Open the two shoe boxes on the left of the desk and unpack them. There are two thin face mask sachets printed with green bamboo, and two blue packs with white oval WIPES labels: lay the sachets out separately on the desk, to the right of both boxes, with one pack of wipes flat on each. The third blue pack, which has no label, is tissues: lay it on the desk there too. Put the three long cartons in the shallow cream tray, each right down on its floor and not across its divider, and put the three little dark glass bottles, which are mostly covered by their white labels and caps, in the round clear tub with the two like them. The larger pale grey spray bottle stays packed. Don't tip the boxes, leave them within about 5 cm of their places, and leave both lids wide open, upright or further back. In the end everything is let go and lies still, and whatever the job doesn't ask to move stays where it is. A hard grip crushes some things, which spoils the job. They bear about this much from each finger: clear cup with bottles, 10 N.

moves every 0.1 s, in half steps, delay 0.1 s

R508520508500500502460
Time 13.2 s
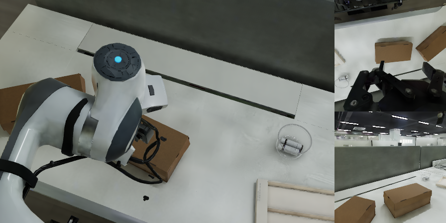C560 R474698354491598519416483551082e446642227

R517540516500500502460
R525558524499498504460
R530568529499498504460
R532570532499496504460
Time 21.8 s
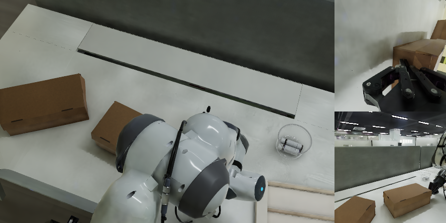C560 R504805369433564538444423531000e501657315

hold
hold
hold
hold
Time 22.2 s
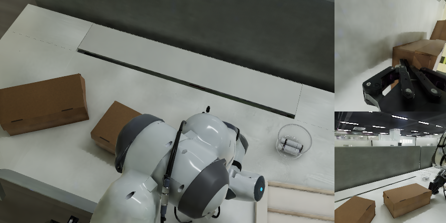C560 R504804368433564538444423531000e501656315

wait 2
R504502501
R500490500
R498478502
R498466502
R496458501
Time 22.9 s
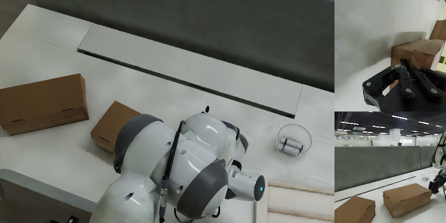C560 R504802369434564539444423530000e500655313

R494452499
R494448499
R494448499493500503500
R492446498493500503500
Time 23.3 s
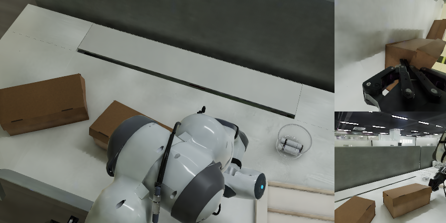C560 R504796369435564540443423529000e497651310

R488448499493500505500
R484450500493498505500
R487444505494498501500
R490438510495500497500
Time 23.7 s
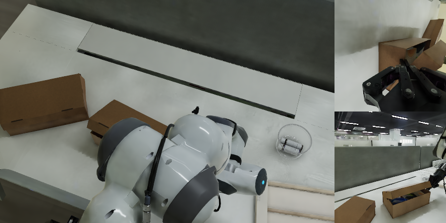C560 R502789370434564540443423529000e494646306

R499430514498500491500
R508426518499502487500
R518428522502502484500
R525432526502504482500
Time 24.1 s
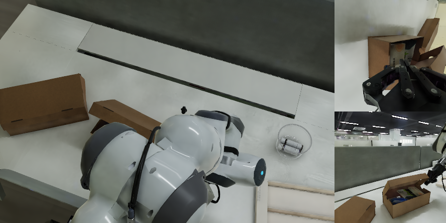C560 R502778375437565542440424525000e488641301

R532440532503504478500
R535448537503504478500
R537456543503504476500
R540462550503506476500
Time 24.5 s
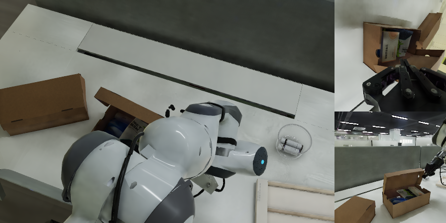C560 R506769380444568547432430521000e483637296

R544470559505508477500
R548474568505508477500
R552484577505510477500
R555492584507510477500
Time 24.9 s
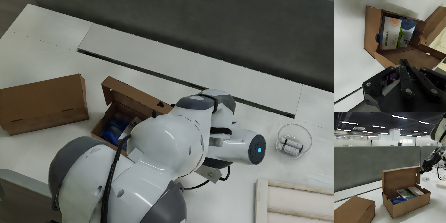C560 R510764388453573550424438519000e480636294

R553502582507510479500
R549512575506508483500
R547522566505506487500
R540526552502504490500
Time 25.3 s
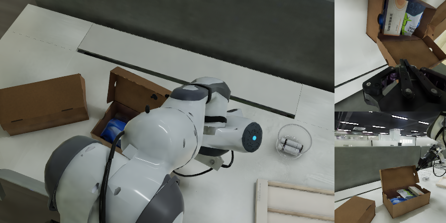C560 R514761396461574554420443520000e480636295

R539528548502504490500
R537528545502504492500
R535526545502504492500
R534526542502504492500
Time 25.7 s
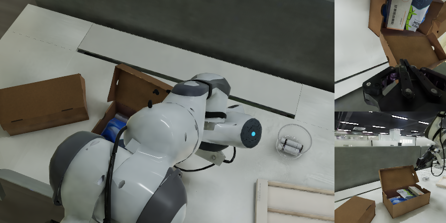C560 R517762399463575555419445520000e481637298

R532526542502504492500
R530526540502504492500
R530526540502502492500
R527524535501502494500
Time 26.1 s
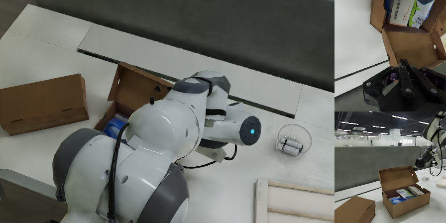C560 R518764402465575556418447520000e482638300

R526522530501502494500
R523520526
R521518523
R519518523
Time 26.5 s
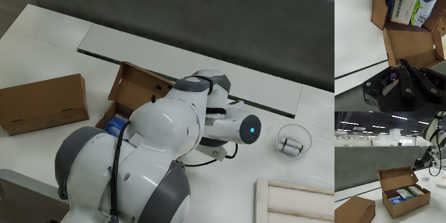C560 R519764403466575556417448520000e482639301

R519518523
R516518520
R511514513
R508508508
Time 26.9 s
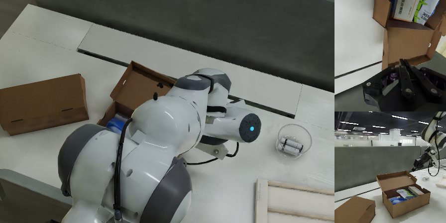C560 R521766406468576557416449520000e483640303

R505502503
R502496500
R498494498
R499494496
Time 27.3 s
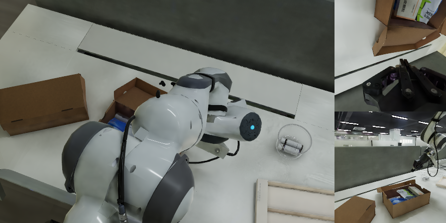C560 R522767407468576557416449520000e484641304

R499496496
R499496496
R499496496
R499496496
R499496496
R499496496
R497496495
R497496495
R497496495
R497498493
R497500493
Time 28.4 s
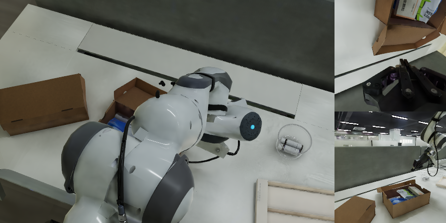C560 R522766407468576557416449520000e484641304

R497500495
R497500497
hold
hold
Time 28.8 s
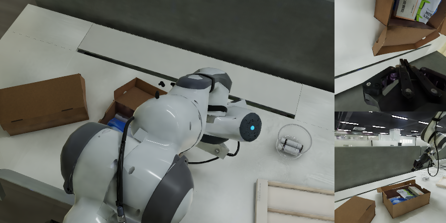C560 R522766406468576557416449520000e483640304

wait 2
R480498489491504496500
R460496477479506491500
R442492466471510485500
R431486460465510482500
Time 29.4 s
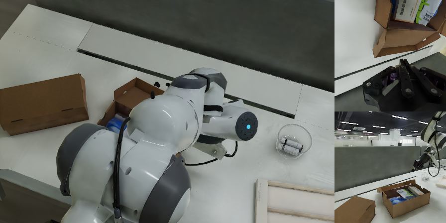C560 R519767404470579554416452524000e481639302

R424484463461512481500
R426484463461514481500
R428488472466512480500
R431492478469508481500
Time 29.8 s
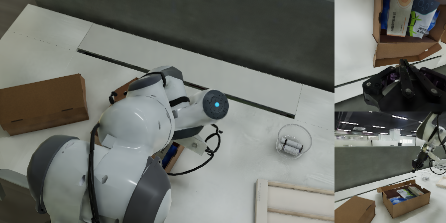C560 R506765399481591537413467536000e473635297

R432498491479500483500
R434500500487494485500
R438504511492490488500
R438506519492488488500
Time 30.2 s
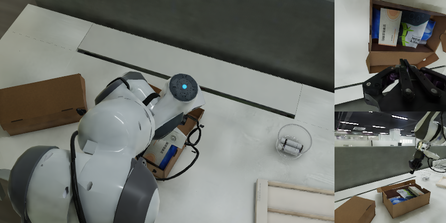C560 R496764399486595529410476536000e469634295

R439506527494488488500
R439508535494488488500
R438510539494486488500
R439512546494486488500
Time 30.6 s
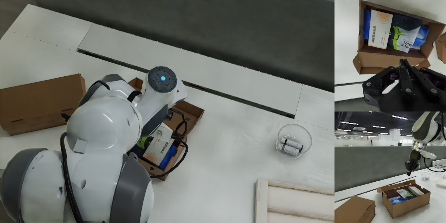C560 R484764401489596525406481528000e467634295

R441514552494486488500
R440516556494488488500
R440520558494488490500
R440522558494488490500
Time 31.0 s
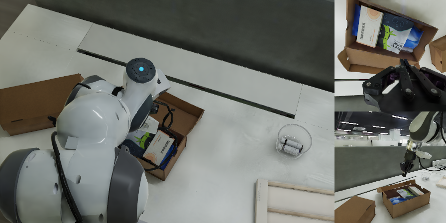C560 R474764405491597523403486520000e464635297

R440522558494486490500
R440522558492486490500
R438522558492486490500
R436522557490486490500
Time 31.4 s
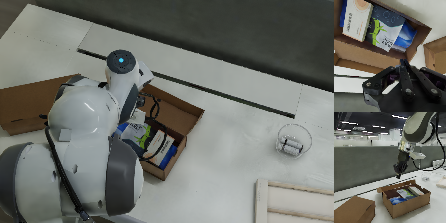C560 R464765411493597522401491512000e462637302

R436522555490486490500
R436522555490486490500
R438522556492488490500
R438522556492488488500
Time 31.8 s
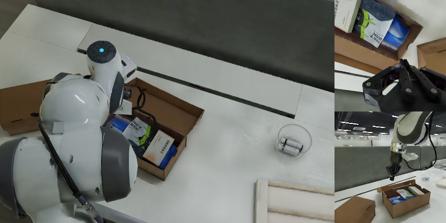C560 R453766416495598519400495503000e460639307

R438522556490488488500
R438522556490486488500
R438522558490486488500
R440524558492488488500
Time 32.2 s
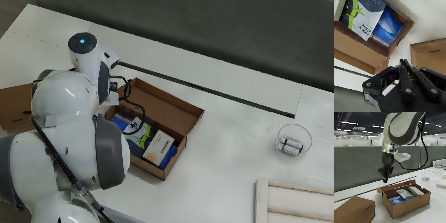C560 R443767421498599516400499494000e456642311

R440524558492488488500
R438526558492488488500
R443524555493488486500
R449524552492490488500
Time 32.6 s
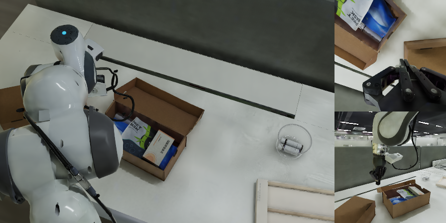C560 R433768427500599514401502486000e453646316

R459524546494492488500
R477522538494496490500
R484520535496498491500
R487518532496500491500
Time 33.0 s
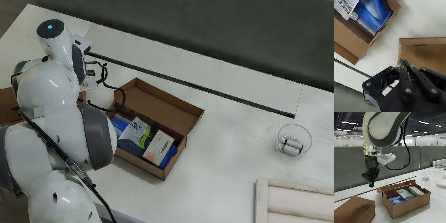C560 R427769430502599513402504481000e450649320

R485516529496500491500
R484516527496500491500
R484518527496500491500
R486518526496500491500
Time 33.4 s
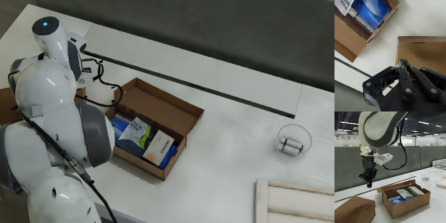C560 R425769432503599512402505479000e449651321

R488518526496500491500
R493518523497500493500
R497518522497502493500
R502516519497502493500
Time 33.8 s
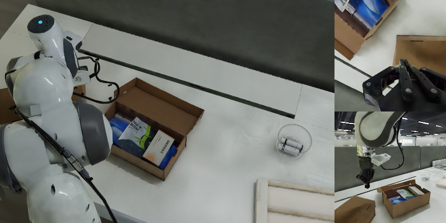C560 R422769433503599512403506477000e448652323

R504516517497502493500
R505516515497502493500
R505516515497504493500
R503514513499504496500
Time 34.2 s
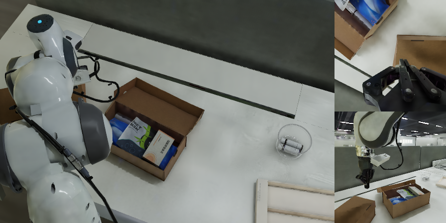C560 R423770434505599511403507477000e448653323

R500510510
R501504506
hold
R502496500
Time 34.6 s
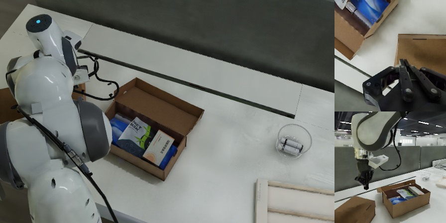C560 R422772435507599511403509478000e447655325

R502496498
R503498497
R501498496
R501498496
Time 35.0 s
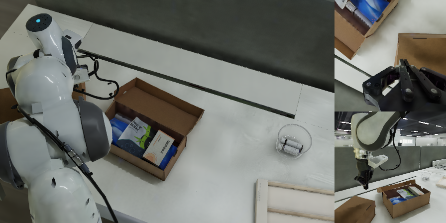C560 R423772436507599511403509478000e448655325

R501498496
R501498496
R501498496
R501498496
R501498496
R501498496
R501498496
R501498496
R501498496
R501498496
R501498496
R503512476508502492500
R507524459518504484500
R504534444528506478500
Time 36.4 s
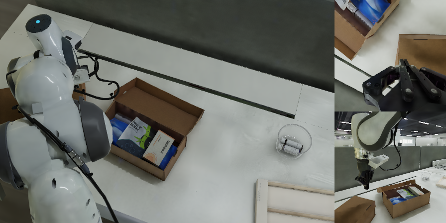C560 R424773434510599513403513479000e446654324

R503538433532506474500
R502538429534508475500
R503534431536508475500
R503536439536508477500
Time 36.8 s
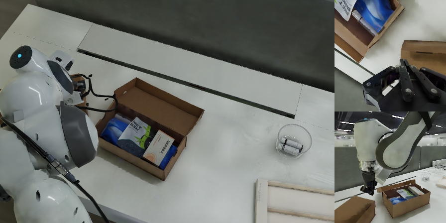C560 R425780425526593528406531485000e440651318

R501540449536508477500
R498548465537506490500
R492558480539504501500
R490570498538502506500
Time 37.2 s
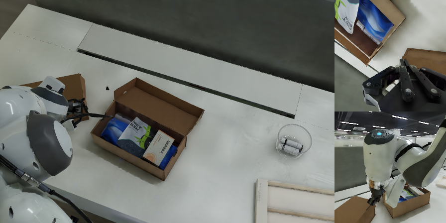C560 R425786416535583543409541495000e429652313

R492578510537500508500
R489558520527500506500
R486552528526498504500
R480542536526496504500
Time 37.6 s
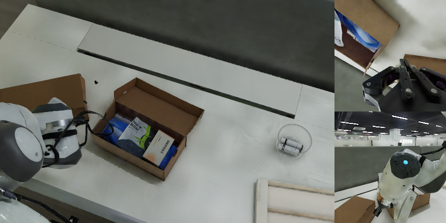C560 R426797412533579553407537502000e416661311

R476538542526494504500
R476528544520494500500
R471524549517494498500
R468518552515492499500
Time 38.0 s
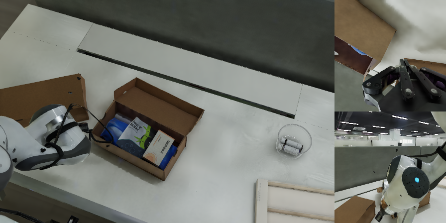C560 R426802413532574559407535506000e404672308

R468514550512492501500e449588491
R471506547512492501500
R471504547509492498500
R467500546506492499500
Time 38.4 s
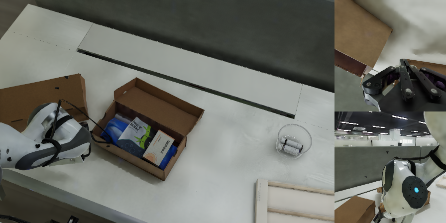C560 R426805416532572562406535508000e399680308

R467498546504492499500
R468496542504492499500
R471496539502492498500
R474496535502492498500
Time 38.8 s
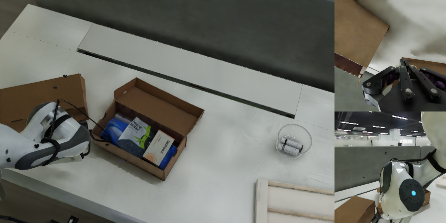C560 R425805418532571562406534508000e398682308

R475496531502492498500
R477496530502492498500
R477496530502492498500
R480496526502492498500
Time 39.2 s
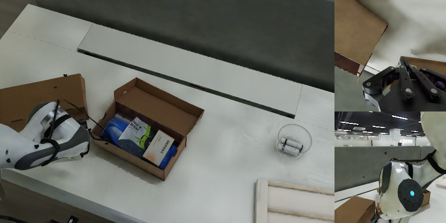C560 R424805419531571563406534507000e398683308

R486500517
R492500510e499506504
R495500503e502498502
hold
